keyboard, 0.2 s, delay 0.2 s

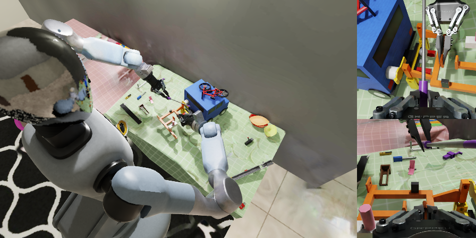R -2 1027 696, -54 51 67, 79 2 62, 6. L -58 968 778, 60 77 -24, -59 22 -77, 13. Camera 1122, 0 84 55, 100 0 0

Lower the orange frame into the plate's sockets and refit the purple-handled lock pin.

R> f4 x6 L> x13
